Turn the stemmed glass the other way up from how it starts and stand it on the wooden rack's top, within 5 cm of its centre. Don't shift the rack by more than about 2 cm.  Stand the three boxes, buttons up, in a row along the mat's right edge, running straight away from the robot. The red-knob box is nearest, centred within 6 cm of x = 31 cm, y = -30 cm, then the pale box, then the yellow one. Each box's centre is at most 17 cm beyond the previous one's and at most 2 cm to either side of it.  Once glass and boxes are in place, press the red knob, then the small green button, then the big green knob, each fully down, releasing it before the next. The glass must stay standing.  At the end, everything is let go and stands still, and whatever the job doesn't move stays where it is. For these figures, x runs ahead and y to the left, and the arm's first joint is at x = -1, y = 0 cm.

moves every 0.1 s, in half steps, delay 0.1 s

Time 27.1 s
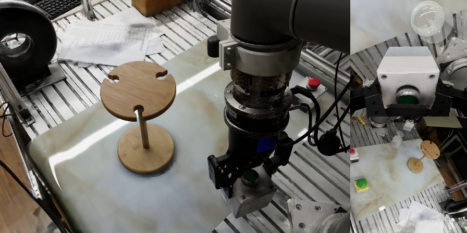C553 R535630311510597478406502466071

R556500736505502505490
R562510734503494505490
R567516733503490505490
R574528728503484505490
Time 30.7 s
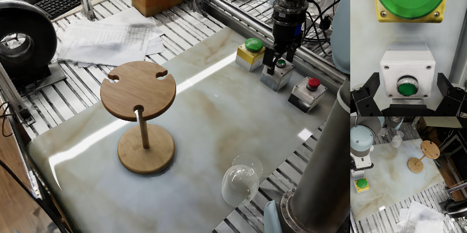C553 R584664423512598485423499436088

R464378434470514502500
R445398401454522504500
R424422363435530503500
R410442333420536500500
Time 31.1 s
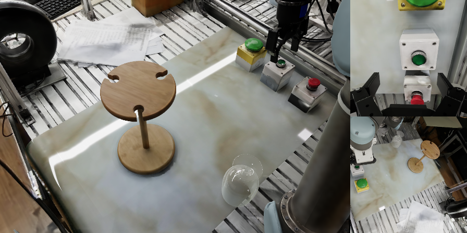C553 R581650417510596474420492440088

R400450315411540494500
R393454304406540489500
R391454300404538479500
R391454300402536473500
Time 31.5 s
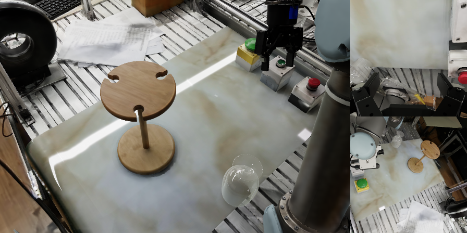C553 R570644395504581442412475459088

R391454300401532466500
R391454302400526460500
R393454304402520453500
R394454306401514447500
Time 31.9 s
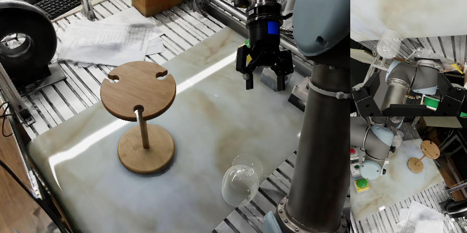C553 R557639371502551414405475483088

R406464324413506447500
R414474344422502449500
R437494385443498461500
R456512419459496472500
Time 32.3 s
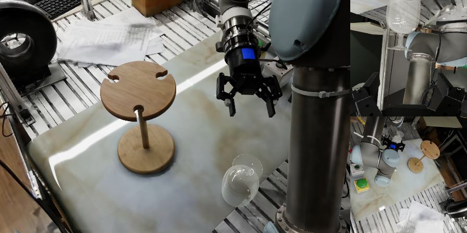C553 R546635351505518402401489493088

R473516450476498483500
R484514473485498489500
R491508486492498493500
R494506493
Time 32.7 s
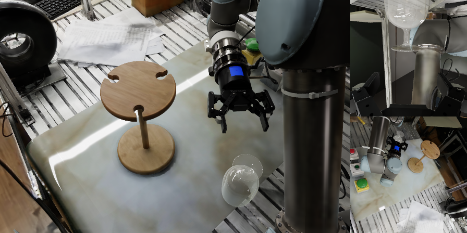C553 R541636342507501400400499493088

R497502496
hold
hold
hold
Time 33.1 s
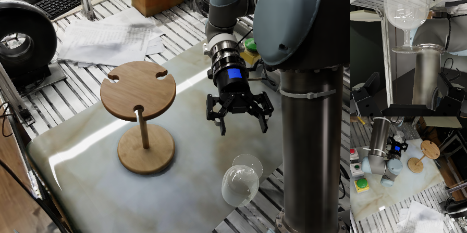C553 R541637341507500400400500493088

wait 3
R501510494
R502520489
R502544473
R502568461
R503576446
R504578434
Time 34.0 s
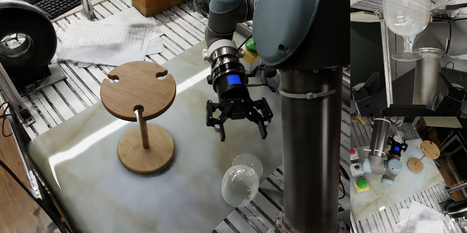C553 R541641339507500400400500493088

R505562427500502500460
R506544421500502500460
R506526429502500502460
R505514438
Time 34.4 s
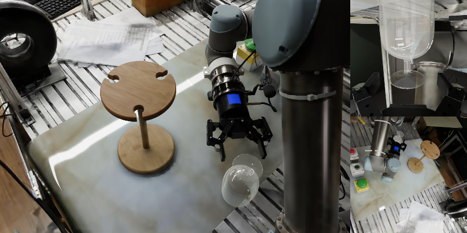C553 R541648331507499400400500493088

R503508456502500502460
R502504471500500502460
R501502485500500500460
R500502492500500500460
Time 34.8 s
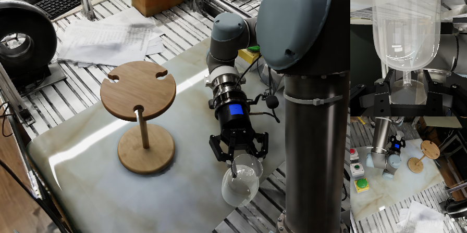C553 R542650324507500400400500493043

R499500496502500500462
R500500498502500500475
R500500500502500500489
R500500500500500500489
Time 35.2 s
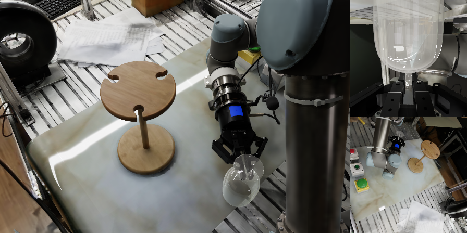C553 R542650323507500400400500493012

R500500502500500500489
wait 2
R500484502500500502490
R500468502499502504490
R499424513495506517490
R498386521492510532490
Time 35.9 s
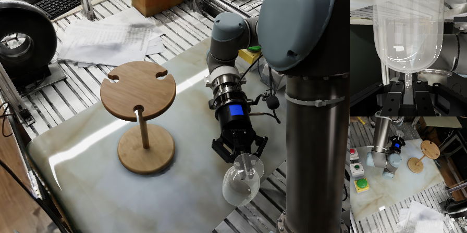C553 R542649324507500400400500493012

R496346542489520564490
R493316557486528589490
R486300570487532613490
R478294578488536629490
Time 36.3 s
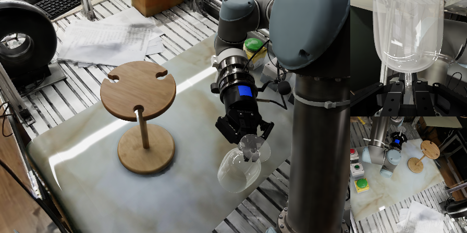C553 R541632328501497400403477500012

R466302583492536639490
R458312582496534646490
R445330581502534647490
R434344577505534648490
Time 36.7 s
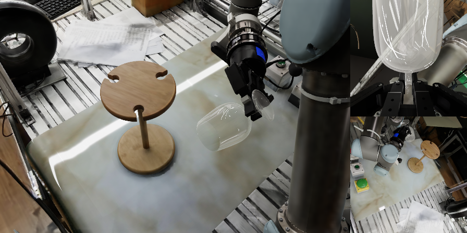C553 R538609338490490401431429514012

R419364570509534649490
R405380563513534649490
R382402549519534649490
R363420539523534648490
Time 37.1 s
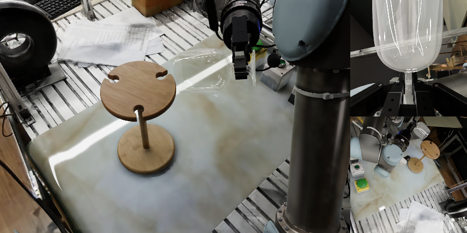C553 R528592346484485402488402517012

R344450525530536645490
R331474513536536644490
R333506515546540640490
R341532519551542636490
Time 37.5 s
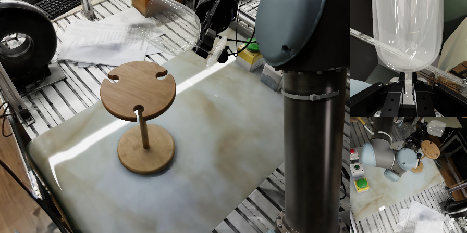C553 R511584350479485403548412503012

R358556532559546633490
R372576541564548630490
R393586547565544617490
R410590550563542605490
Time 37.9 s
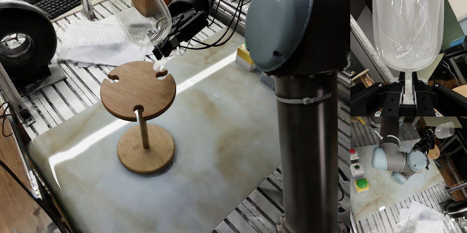C553 R493590353467492406585454474012

R437590540551532577490
R460590531536522554490
R477576519523514530490
R488562511512506516490
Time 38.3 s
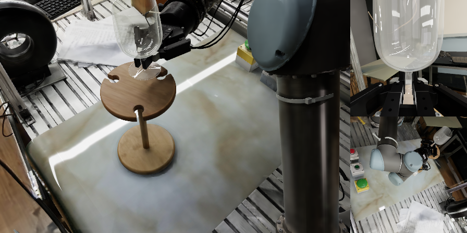C553 R484601358455499411589493455012

R495542505506504507490
R496526503
R498516502
R498508502
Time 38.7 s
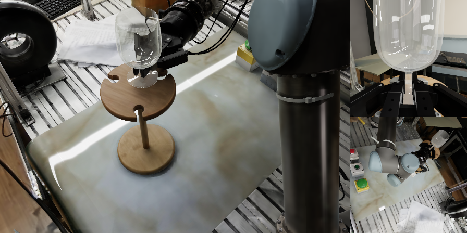C553 R483607359453500412588499453012

R500504502
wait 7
R500502500
hold
R500504500
R500506498
R500506498
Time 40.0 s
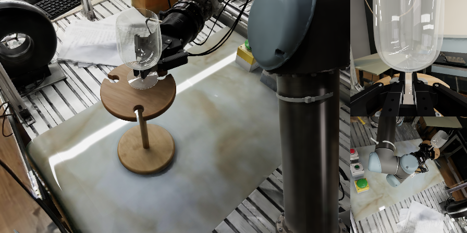C553 R483608359453500412588499453012

R500506498
R500506500
R500506500
R500506500
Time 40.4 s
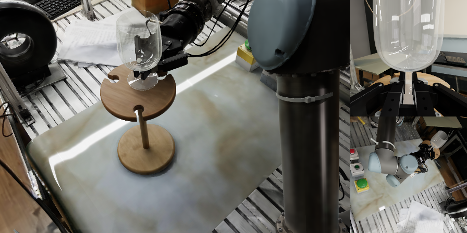C553 R483608359453500412588499453012

R500506500
R500506500
R500506500
R500506500
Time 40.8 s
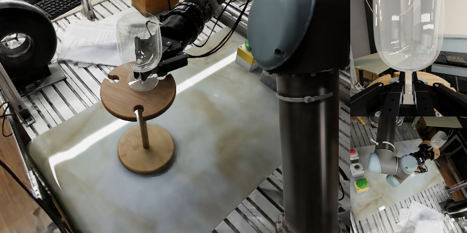C553 R483609359453500412588499453012

R500506500
R500506500
R500506500
R500506500
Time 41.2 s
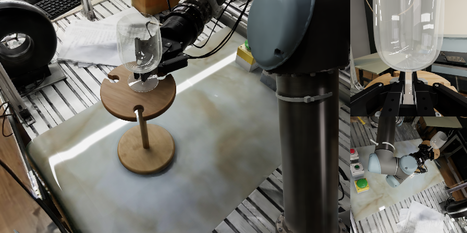C553 R483610359453500412588499453012

R500500500
hold
R500498500
hold
R500498500500500500540
R500500500500500500540
R500502500500500500540
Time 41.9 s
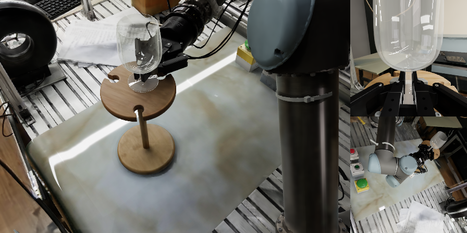C553 R483610359453500412588499453012

R500502500500500500540
R507502515500500500540
R514502528500500500540
R534502564500500500537
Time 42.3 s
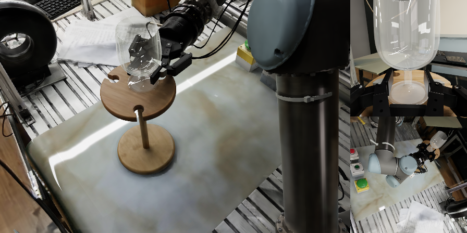C553 R484610359453500412588499453051

R551502596500500500536
R571502614501500496460
R587504623504500491460
R614508605510500471460
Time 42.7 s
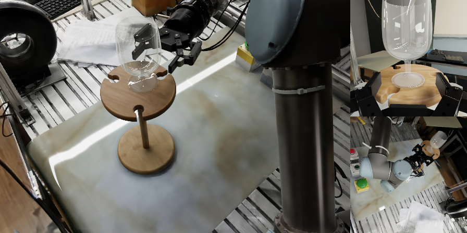C553 R488610367453500412588499453084

R636512584515502454460
R669516567522508430460
R695520555528514410460
R713522549533526395460
